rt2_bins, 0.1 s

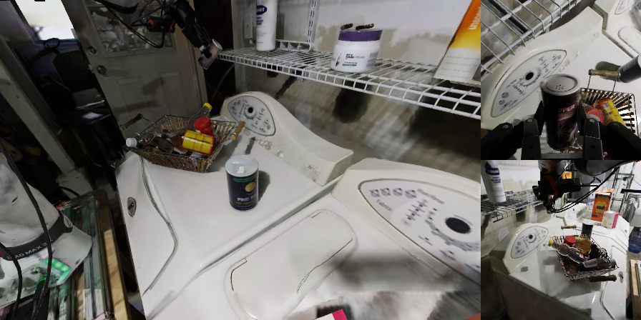R 615 145 331, 34 -46 -82, -73 -68 8, 42. Camera 277 -535 440, 43 67 -61, 82 -57 -4

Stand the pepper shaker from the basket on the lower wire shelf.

0 133 121 131 125 123 130 248
